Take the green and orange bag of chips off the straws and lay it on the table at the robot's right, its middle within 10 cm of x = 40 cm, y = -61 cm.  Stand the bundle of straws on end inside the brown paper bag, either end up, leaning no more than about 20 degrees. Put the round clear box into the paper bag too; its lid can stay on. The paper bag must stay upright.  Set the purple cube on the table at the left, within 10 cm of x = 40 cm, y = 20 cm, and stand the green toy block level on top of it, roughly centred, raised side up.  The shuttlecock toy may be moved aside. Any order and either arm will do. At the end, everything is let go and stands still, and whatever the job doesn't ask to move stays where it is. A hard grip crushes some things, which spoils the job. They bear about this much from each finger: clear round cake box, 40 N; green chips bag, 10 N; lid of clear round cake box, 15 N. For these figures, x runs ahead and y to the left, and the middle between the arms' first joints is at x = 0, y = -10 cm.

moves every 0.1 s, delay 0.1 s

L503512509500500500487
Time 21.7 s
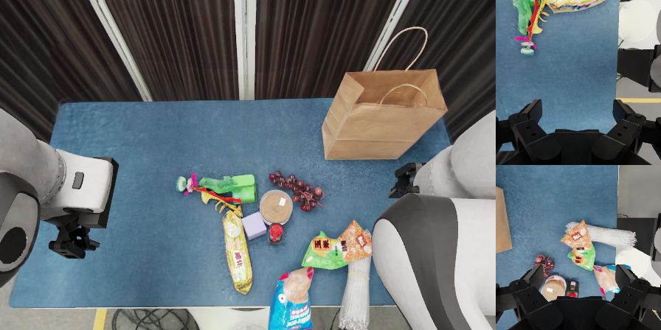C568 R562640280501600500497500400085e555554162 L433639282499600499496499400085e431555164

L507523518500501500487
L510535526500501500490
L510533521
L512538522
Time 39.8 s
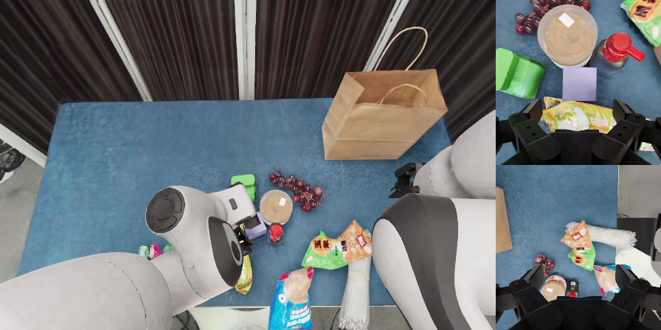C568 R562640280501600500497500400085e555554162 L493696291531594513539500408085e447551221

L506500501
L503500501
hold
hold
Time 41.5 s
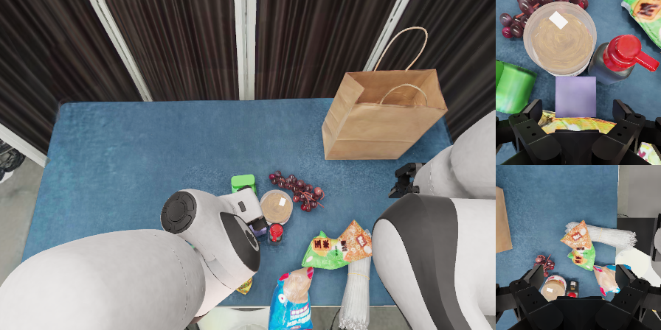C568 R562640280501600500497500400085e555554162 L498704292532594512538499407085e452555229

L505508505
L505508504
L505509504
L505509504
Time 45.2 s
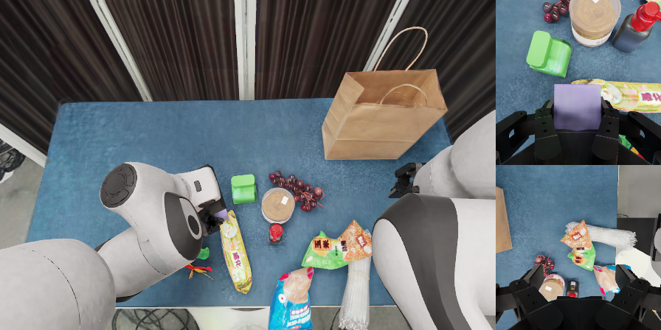C568 R562640280501600500497500400085e555554162 L476691299532594512532502405045e440549217

L460493488498505499490
L460493488498506499490
L456493488498507499490
L463493487498506498490
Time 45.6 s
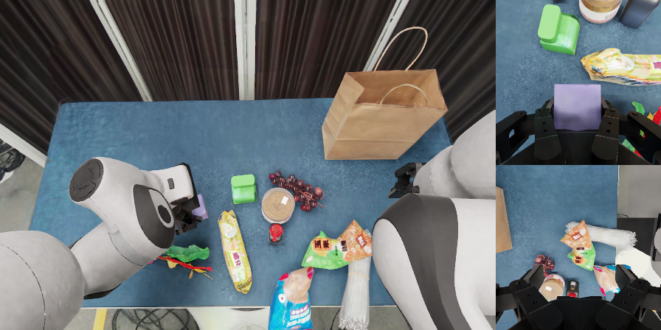C568 R562640280501600500497500400085e555554162 L463691301532594511529502404045e437549217

L462493487498505498490
L462493487498506498490
L458493488498506498490
L466493489498505498490
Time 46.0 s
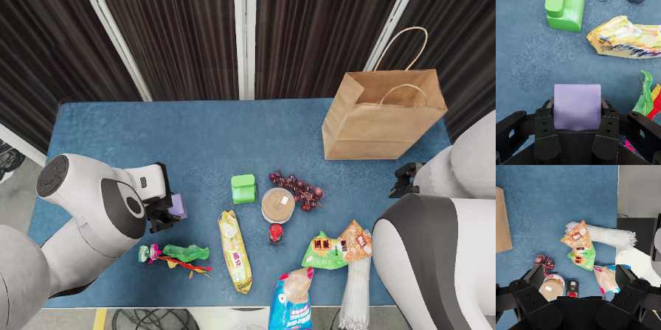C568 R562640280501600500497500400085e555554162 L450692301532594510524502403045e434549217

L466493491498505498490
L465493493498506498490
L461493494498506498490
L467494494498505498490
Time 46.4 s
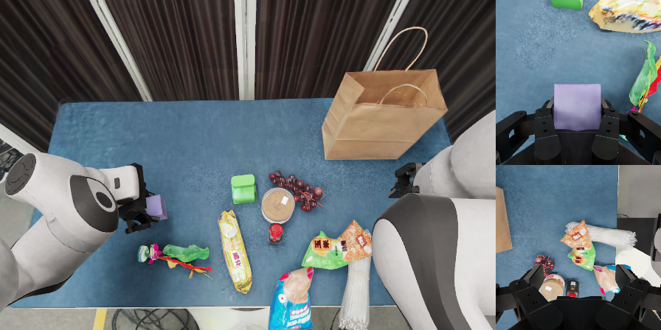C568 R562640280501600500497500400085e555554162 L438692301532594508520502402045e431549218

L466496495498505498490
L464498495497506498490
L460499496497506499490
L466500495497505499490
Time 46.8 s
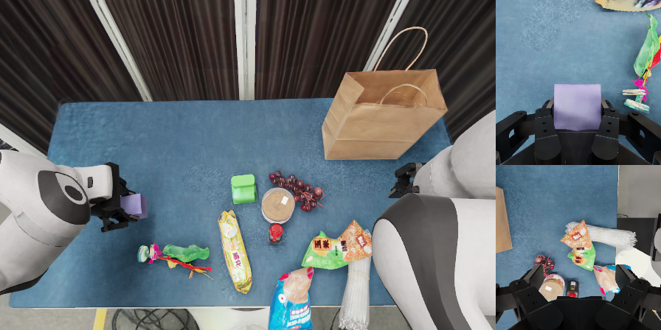C568 R562640280501600500497500400085e555554162 L426691302533594508517503401045e428549218

L468508496497505499490
L470516495497505498490
L470521495496506498490
L478518495496504498490
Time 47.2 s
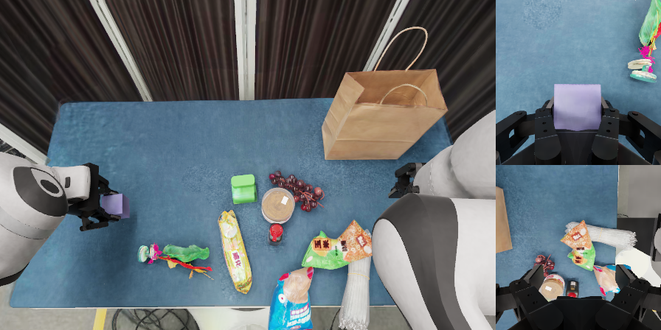C568 R562640280501600500497500400085e555554162 L414693302532594507513503401045e426550223

L489519497497502498490
L499519497498501497490
L505519497498501497490
L505517497
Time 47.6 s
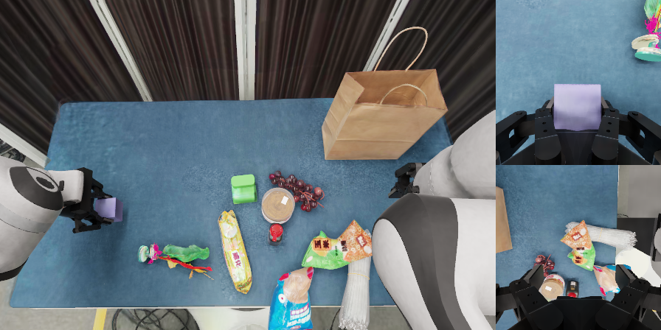C568 R562640280501600500497500400085e555554162 L409700302533594505510501401045e425553231

L505515498
L504511498
L504509498
L504507498
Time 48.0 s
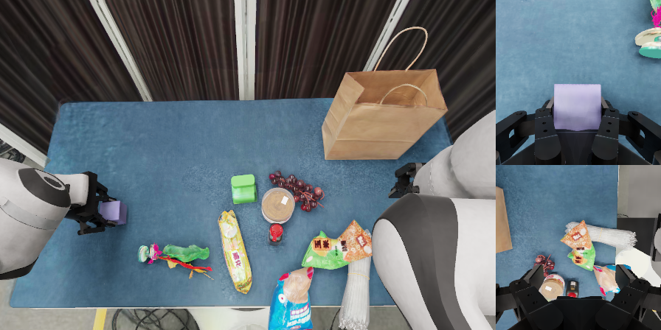C568 R562640280501600500497500400085e555554162 L409705302534594503509500400045e425556236

L503506498
L503506498
L503504498
L503501498
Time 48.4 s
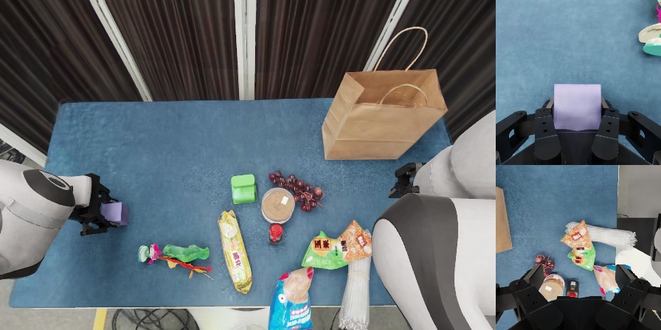C568 R562640280501600500497500400085e555554162 L409708302534594503509500400045e425557238

L503500498
L503500498
L503500498
L503500498
L503500498
L503500498
L503500498
L503500498
L503500498
L502500498
L502500498
L502500498
L502500498500500500518
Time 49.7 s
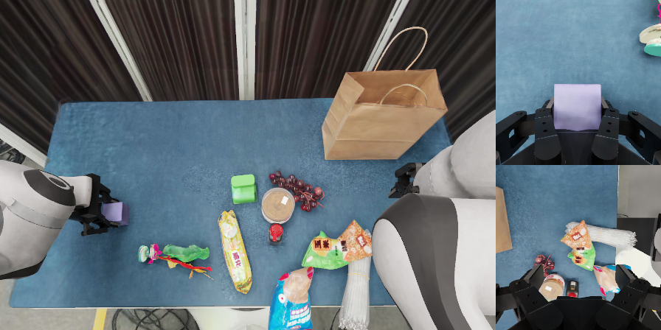C568 R562640280501600500497500400085e555554162 L410708302534594503509500400045e425557239

L502500498500500500518
L502500498500500500518
L500499498500500500512
L498498500
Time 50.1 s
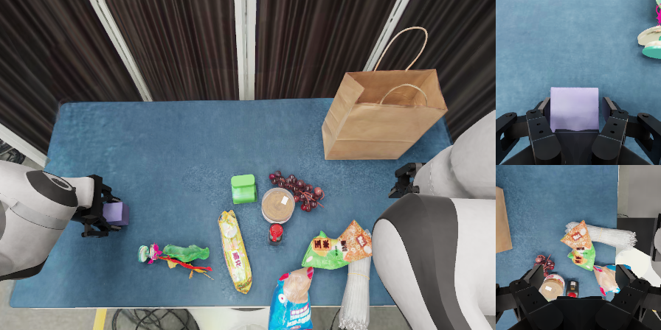C568 R562640280501600500497500400085e555554162 L411709301535594502509499400062e425557239

L497497502
L497496502
L497496502
L497496502
L497497502
L498497501
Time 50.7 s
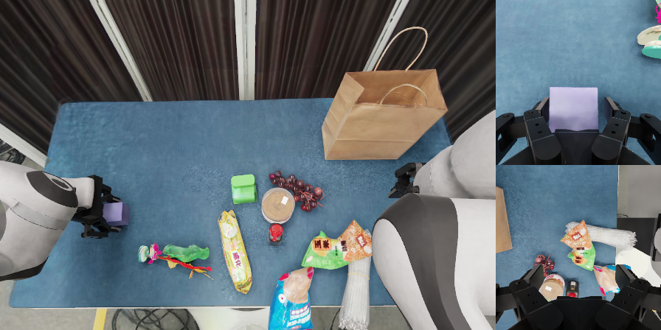C568 R562640280501600500497500400085e555554162 L411709301534594503509499400063e425557239

L499498501
L501476501500499500500
L502455500
L515444502498492501521
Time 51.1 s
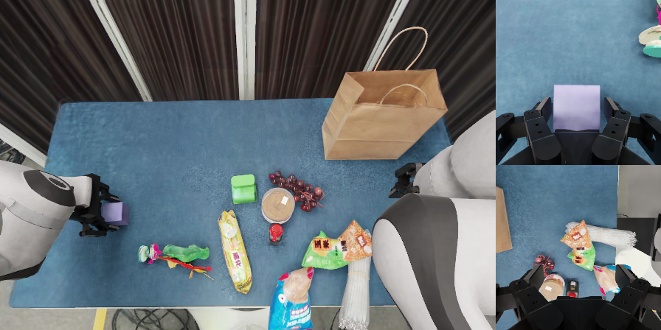C568 R562640280501600500497500400085e555554162 L409706302534594504510500400063e425556236

L530441501497485501521
L545459500495480502518
L553478497494477502510
L554494497493476503500
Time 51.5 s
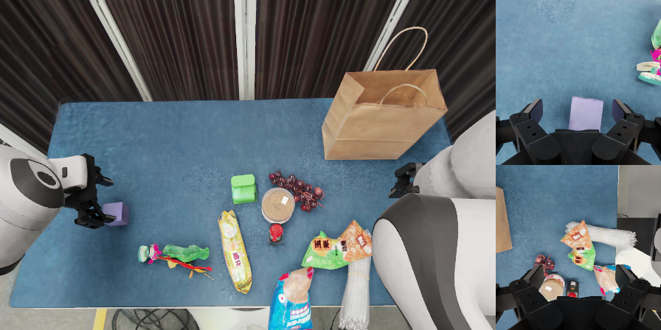C568 R562640280501600500497500400085e555554162 L415691306532595508525499403084e426551224

L551503499493475505500
L549505501493475505500
L547504504493474506500
L546503505493474506500
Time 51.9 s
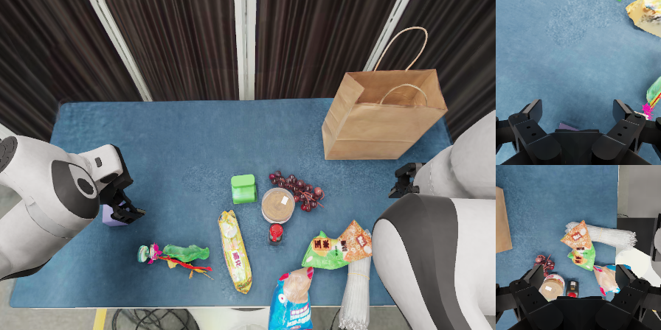C568 R562640280501600500497500400085e555554162 L431690307527596509548495413085e430549220

L546503506494474505500
L546503506494474505500
L545505506494474505500
L545506507494474506500
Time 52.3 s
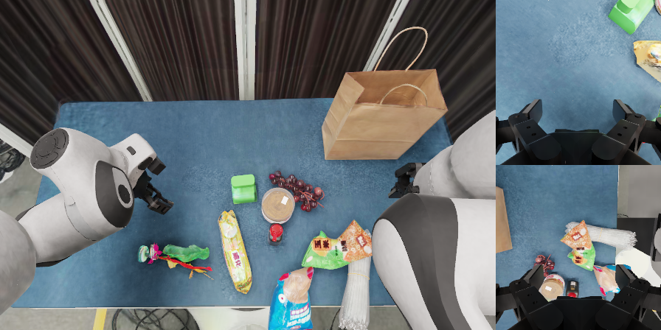C568 R562640280501600500497500400085e555554162 L444689310521597510570492429085e433549220

L546507509494474506500
L546508512494473506500
L547508514494473505500
L547509515494473505500
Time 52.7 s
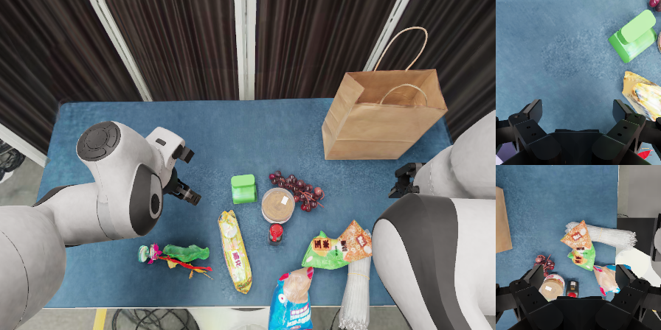C568 R562640280501600500497500400085e555554162 L458688311514599509586493450085e436550221

L548510515493474505500
L548511514493474505500
L548511513492474506500
L547511513492474506500
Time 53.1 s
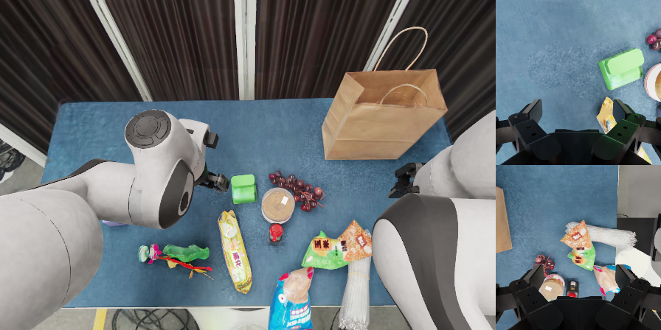C568 R562640280501600500497500400085e555554162 L469688315509599508596494472085e440551225

L543510512493476506500
L533510511494481505500
L525514510495486505500
L519517508496490504500
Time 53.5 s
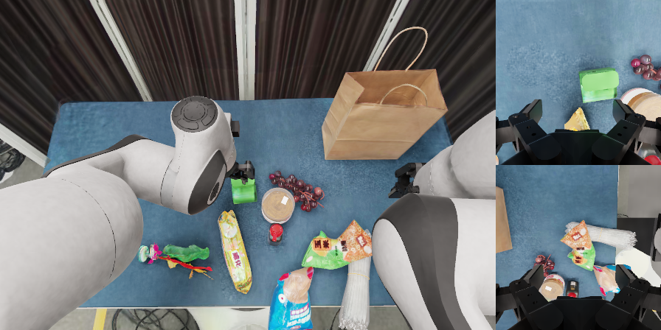C568 R562640280501600500497500400085e555554162 L483688317505600505600495496085e445554229

L515519507496493504500
L514519505496494504500
L513517504497496504500
L512515504497496504500
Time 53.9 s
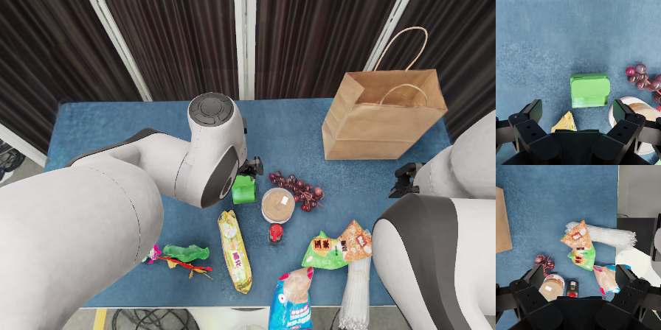C568 R562640280501600500497500400085e555554162 L488691319504600503600496505085e449556233

L511514503497497504500
L510514503497497504500
L510514503498497504500
L508512502498498503500
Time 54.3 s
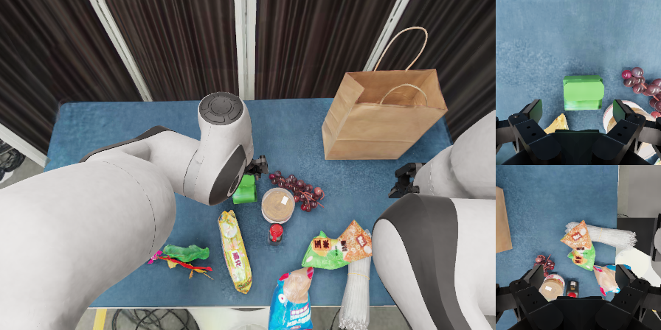C568 R562640280501600500497500400085e555554162 L491693320503600502600497508085e451558235

L506511501498499503500
L503509501498499503500
L503508500498499503500
L502508500498499503500
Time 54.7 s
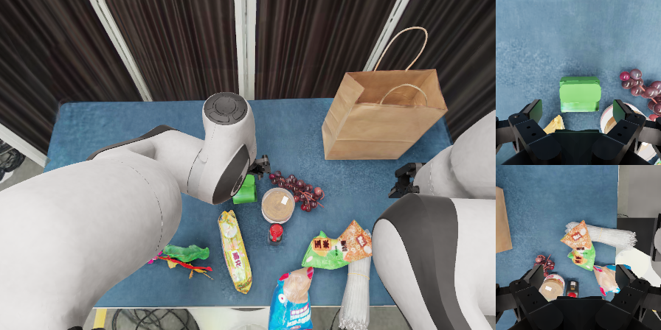C568 R562640280501600500497500400085e555554162 L492693320503600502600497509085e452558236

L502508500498499503500
L502508500499500503500
L502506501
L501503501
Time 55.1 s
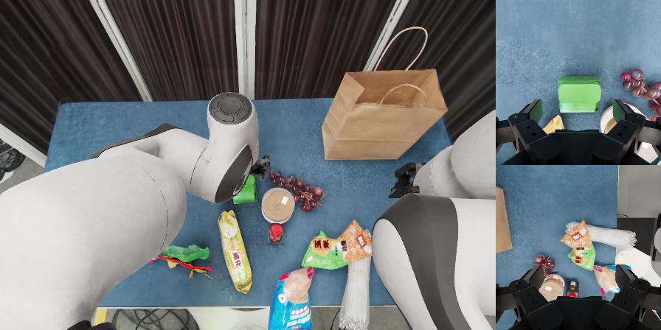C568 R562640280501600500497500400085e555554162 L493695320501600501600499510085e452559237

hold
L498499501
L498498500
L499498499
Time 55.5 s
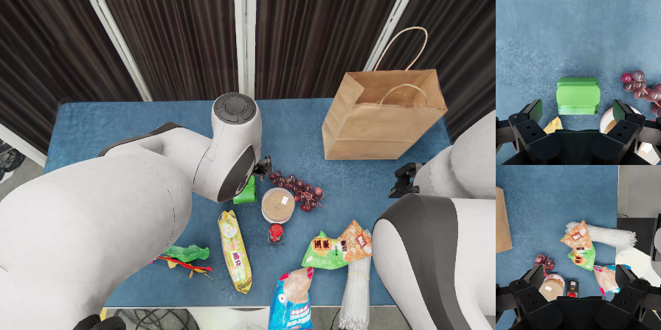C568 R562640280501600500497500400085e555554162 L493696321500600500600500510085e453560238

L500498498
L500498498
L500498498
L500498498
L499498498
L499498498
L500510497
L501520497
L502528496500499500500
L502527498
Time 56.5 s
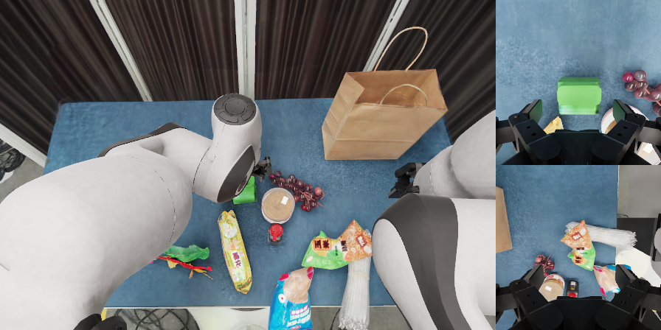C568 R562640280501600500497500400085e555554162 L493697320499600500600501510085e454560239

L503528500
L503525501
L503523502
L504520503
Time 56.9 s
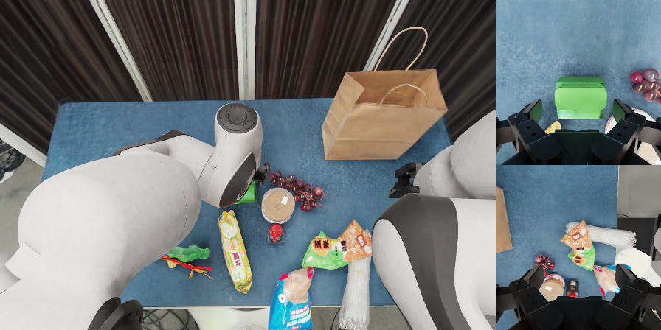C568 R562640280501600500497500400085e555554162 L492703319498600499600502510085e456563241

L504518503
L504515503
L505515503
L505516503
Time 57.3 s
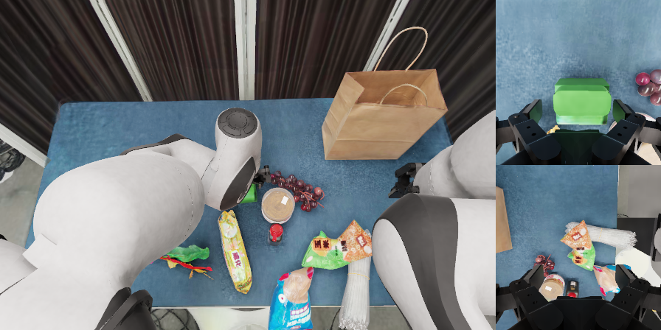C568 R562640280501600500497500400085e555554162 L492706319498600499600502510085e457564243

L505516504
L505514504
L505511504
L506509504
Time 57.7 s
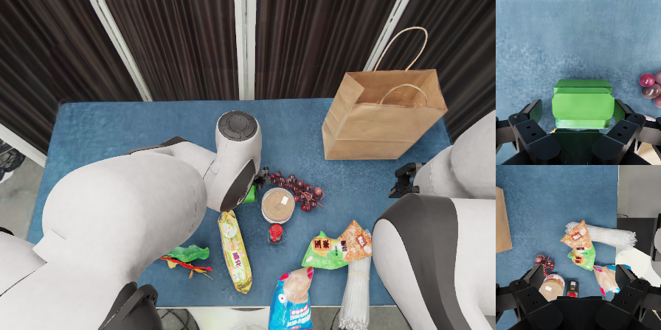C568 R562640280501600500497500400085e555554162 L492708319498600499600502509085e457565244

L506508504501499497500
L506507504501499497460
L506508504501499497460
L505507503501499498460
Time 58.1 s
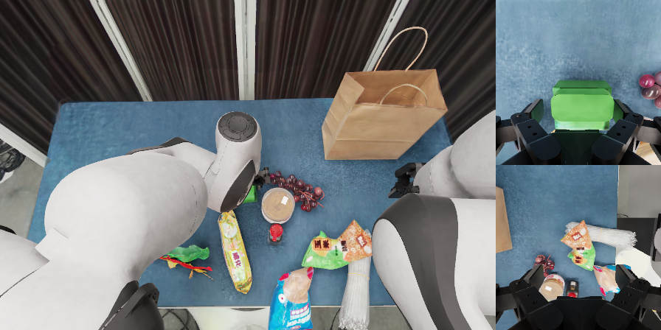C568 R562640280501600500497500400085e555554162 L492709319498600500600502510077e457565244

L504506502500500498460
L502503502500500499460
L501503502500500499460
L500503501500501500460
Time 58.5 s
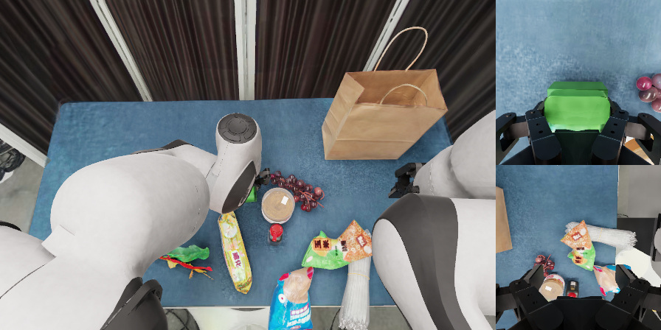C568 R562640280501600500497500400085e555554162 L493710319500600500599500511060e458566245

L500503501500501500460
L500503501
L500503501
L500503501
L500503501
L500503501
L500503501
L500503501
L500503501
L500503501
L500503501
L500503501
L500503500
L500503500
L500503500
L500503500
L500503500
L500503500
L498480500
L497458500
L495436499
L492416496
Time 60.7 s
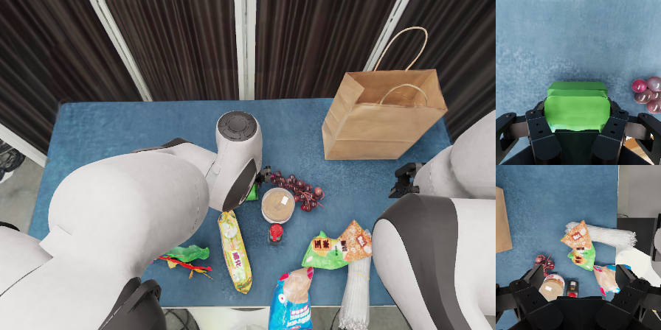C568 R562640280501600500497500400085e555554162 L494707321501600501599499511060e457565244

L489428493
L480427489
L470429486
L457442482498501503490
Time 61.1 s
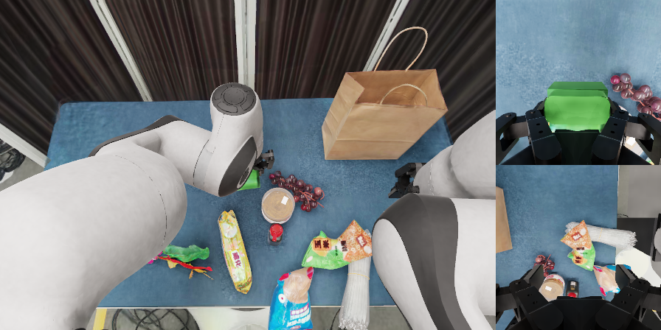C568 R562640280501600500497500400085e555554162 L495688322502600501599498511060e451558235

L447452479499501503490
L441463476499501503490
L453475475499501502490
L453483474499502502490
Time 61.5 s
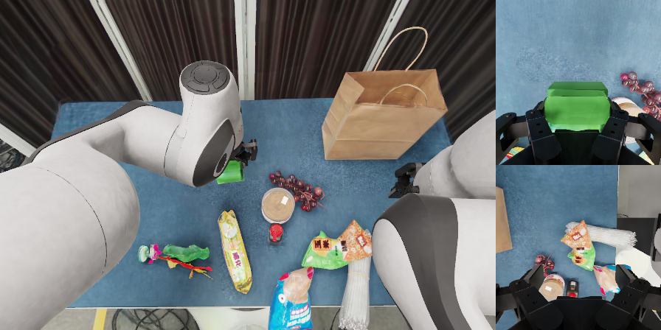C568 R562640280501600500497500400085e555554162 L484677322502600501599498512060e445553228

L452488473499502502490
L446490473499502502490
L455491476
L454490476
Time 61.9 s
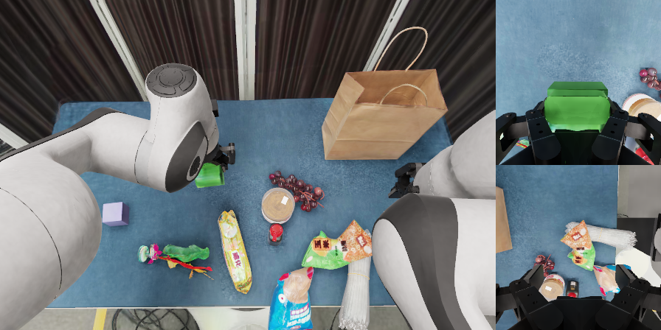C568 R562640280501600500497500400085e555554162 L472675319502600500599498511060e440551223

L453490476
L449490475
L458490478
L457491477
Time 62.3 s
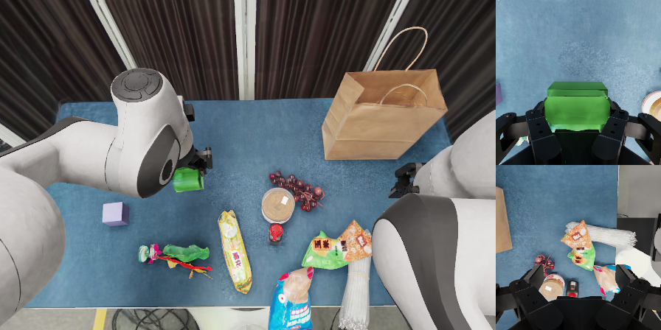C568 R562640280501600500497500400085e555554162 L460675317501600499599499511060e436549220

L456491477
L451492476
L460492478
L459492477
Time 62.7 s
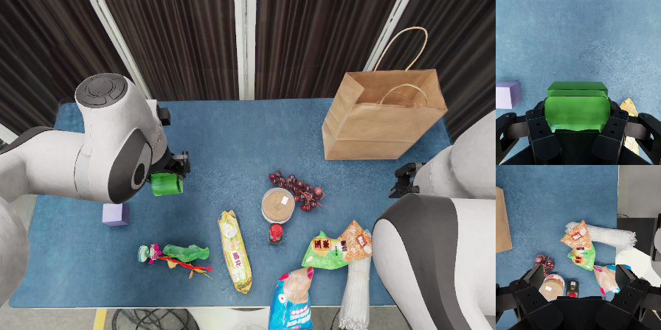C568 R562640280501600500497500400085e555554162 L448675314501600500599499511060e433548216

L458492477
L453493476
L463493478
L462494477
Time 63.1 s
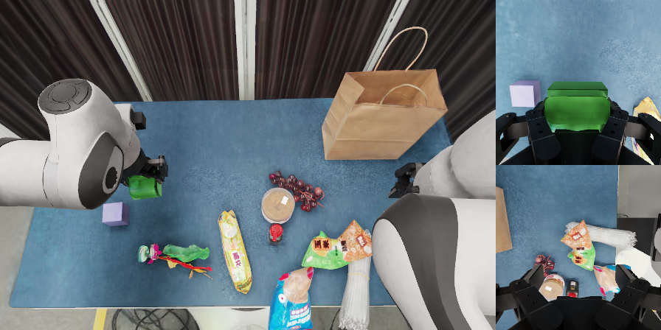C568 R562640280501600500497500400085e555554162 L436674312501600500599499511060e430548213

L461494477
L456494476
L465494478
L465500477
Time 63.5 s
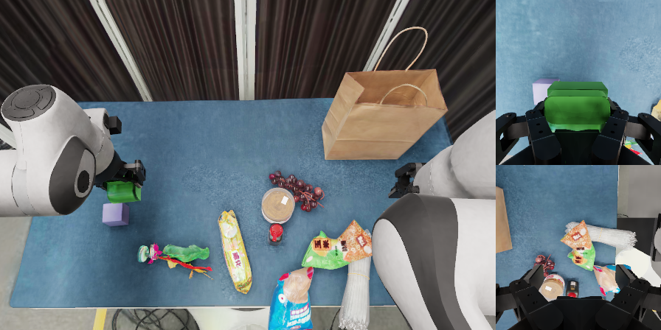C568 R562640280501600500497500400085e555554162 L425674310500600500599500511060e428548211

L465505477
L461510476
L468522478
L478533481
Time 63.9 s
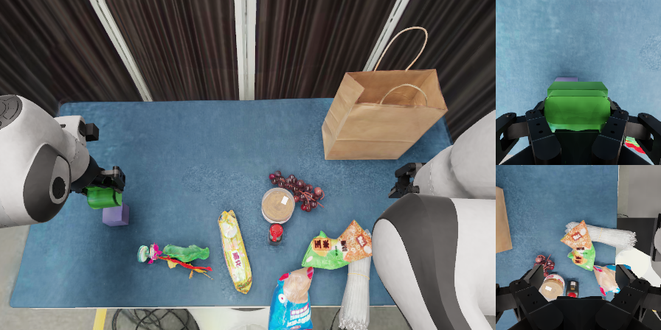C568 R562640280501600500497500400085e555554162 L414676307501600501599499511060e426548210

L488539485
L496536487
L500532490
L501526491
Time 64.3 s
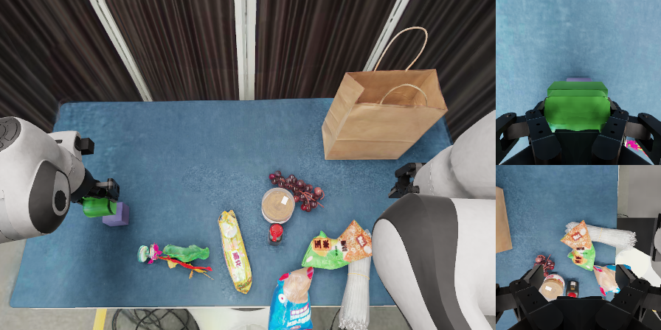C568 R562640280501600500497500400085e555554162 L408686305500600501599500511060e426549216

L502521492
L504517492
L505513492
L506511492
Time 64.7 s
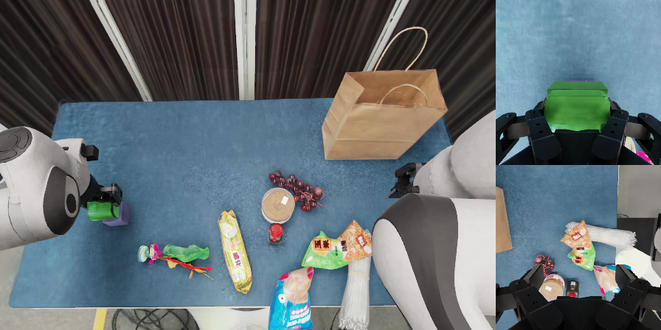C568 R562640280501600500497500400085e555554162 L407693304499600501599501511060e428550223

L507507492
L507507493
L507507493
L507507493
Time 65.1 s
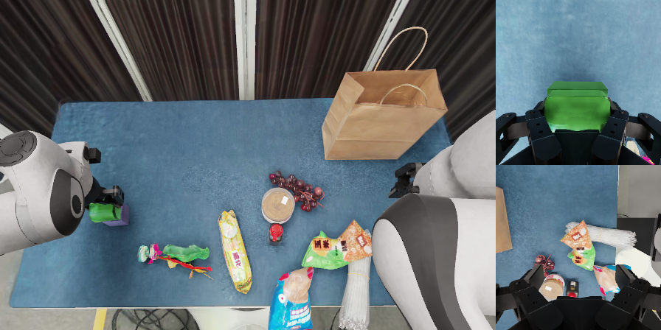C568 R562640280501600500497500400085e555554162 L407696304499600501599501511060e428551226

L507504493
L507502493
L507502492
L507502492
